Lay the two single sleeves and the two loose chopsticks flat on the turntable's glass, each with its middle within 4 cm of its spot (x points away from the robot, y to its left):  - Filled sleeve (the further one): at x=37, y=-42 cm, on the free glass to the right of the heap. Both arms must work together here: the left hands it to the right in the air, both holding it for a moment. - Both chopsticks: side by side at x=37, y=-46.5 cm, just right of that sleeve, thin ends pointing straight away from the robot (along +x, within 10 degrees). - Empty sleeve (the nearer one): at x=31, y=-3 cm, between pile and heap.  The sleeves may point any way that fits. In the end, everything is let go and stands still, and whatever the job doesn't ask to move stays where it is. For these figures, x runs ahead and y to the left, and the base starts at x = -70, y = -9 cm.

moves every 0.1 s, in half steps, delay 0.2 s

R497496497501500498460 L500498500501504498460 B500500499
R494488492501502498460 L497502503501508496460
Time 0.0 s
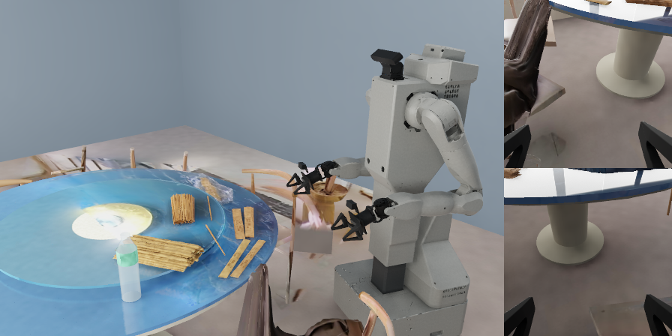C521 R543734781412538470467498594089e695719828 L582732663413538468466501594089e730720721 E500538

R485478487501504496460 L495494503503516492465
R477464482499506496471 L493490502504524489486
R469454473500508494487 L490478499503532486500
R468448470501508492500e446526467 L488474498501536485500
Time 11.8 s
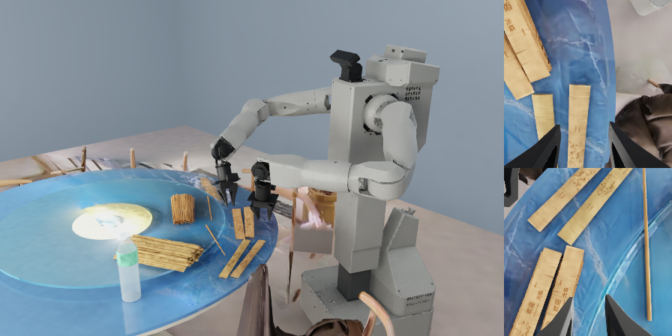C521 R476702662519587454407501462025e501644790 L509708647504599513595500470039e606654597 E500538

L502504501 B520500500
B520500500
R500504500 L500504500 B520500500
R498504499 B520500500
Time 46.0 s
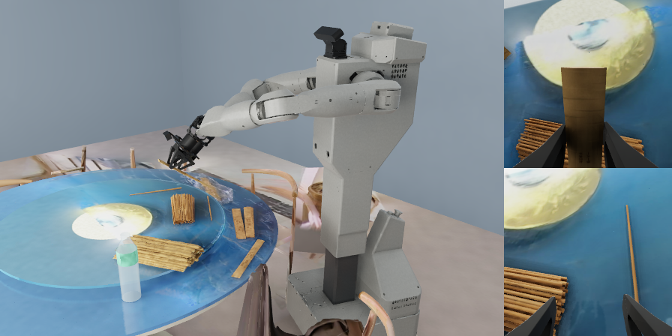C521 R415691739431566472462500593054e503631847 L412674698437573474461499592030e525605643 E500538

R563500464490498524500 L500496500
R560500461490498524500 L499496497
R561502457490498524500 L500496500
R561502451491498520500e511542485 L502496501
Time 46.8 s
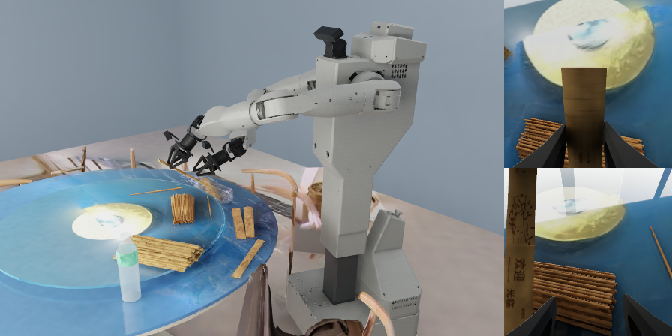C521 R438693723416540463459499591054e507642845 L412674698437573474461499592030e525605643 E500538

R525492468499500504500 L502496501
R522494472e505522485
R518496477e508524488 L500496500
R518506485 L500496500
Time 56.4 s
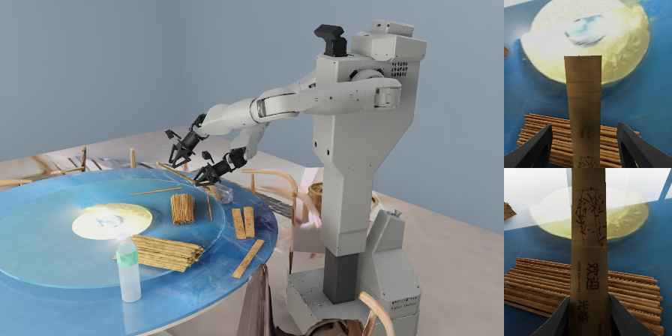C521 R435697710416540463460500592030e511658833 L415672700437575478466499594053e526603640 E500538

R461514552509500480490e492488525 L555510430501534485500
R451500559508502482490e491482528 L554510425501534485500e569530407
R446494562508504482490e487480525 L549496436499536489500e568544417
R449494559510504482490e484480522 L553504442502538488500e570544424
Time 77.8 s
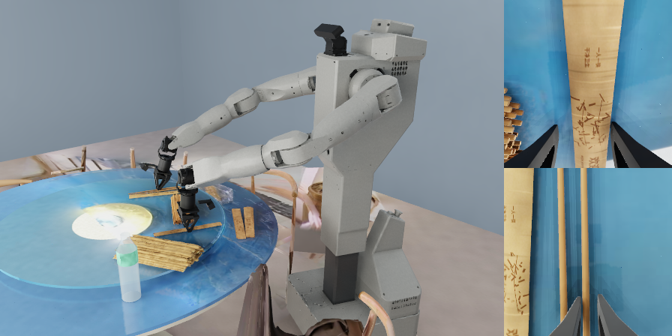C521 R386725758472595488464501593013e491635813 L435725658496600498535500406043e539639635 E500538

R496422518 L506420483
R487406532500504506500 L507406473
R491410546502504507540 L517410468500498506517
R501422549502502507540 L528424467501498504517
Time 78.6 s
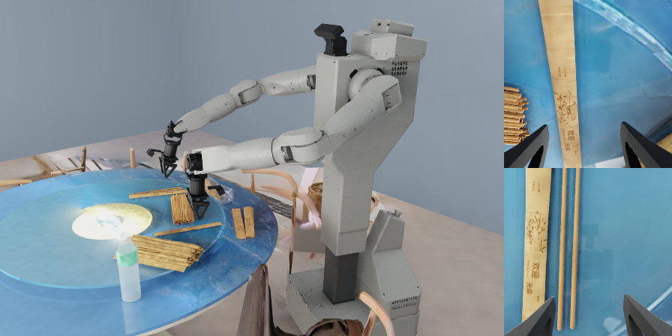C521 R394709764475596488463502593057e493627830 L447709654498600498534499406059e547632619 E500538

R478458509499502508500 L495468490
R482470504500502506500 L491472497e499476491
R485478501 L491476497e498478493
R484478503 L487472496
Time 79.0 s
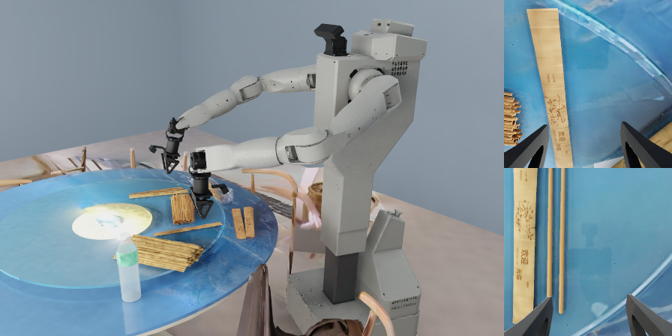C521 R396706767475596488463502593059e494623834 L450707652498600498535499406059e550630616 E500538

R484478503 L487472496
R484480503 L487474496
R487482502 L491480497
R491484501 L494488498
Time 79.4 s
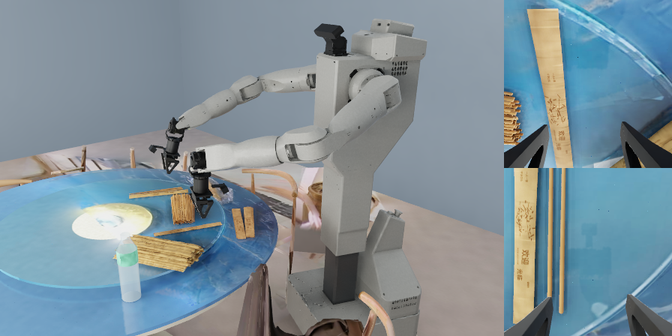C521 R395705768474596488463501593059e494623834 L449706652498600498535499406059e550629615 E500538

R495490503 L500494500
R497494501
hold
hold
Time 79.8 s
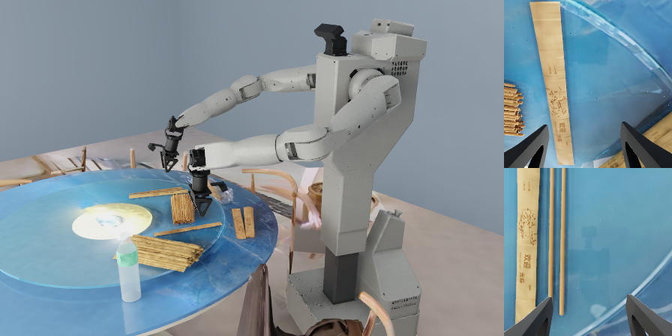C521 R394704767473596488464501593059e494623834 L448704652497600498535500406059e550628615 E500538

hold
hold
hold
hold
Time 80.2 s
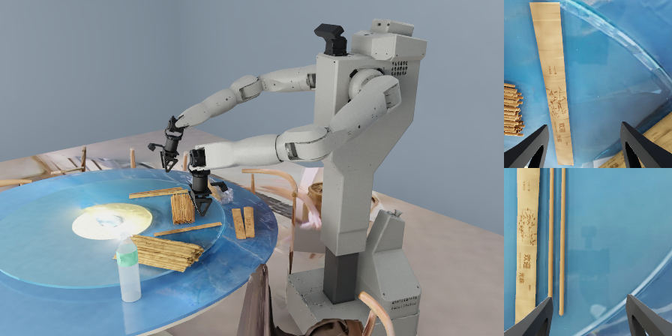C521 R394704767473596488464501593059e494623834 L448704652497600498535500406059e550628615 E500538

hold
hold
hold
hold
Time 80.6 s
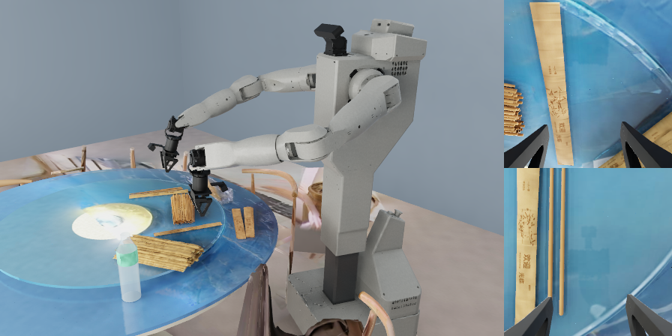C521 R394704767473596488464501593059e494623834 L448704652497600498535500406059e550628615 E500538

hold
hold
hold
hold
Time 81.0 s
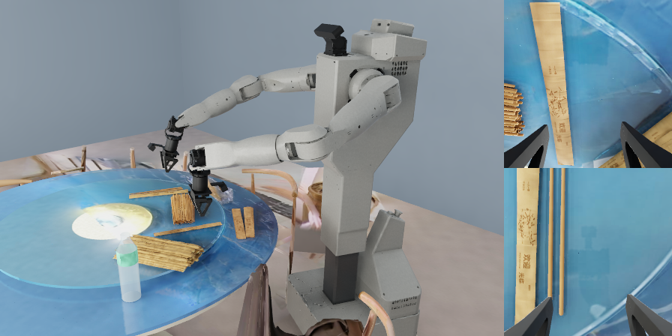C521 R394704768473596488464501593059e494623834 L448704652497600498535500406059e550628615 E500538

done
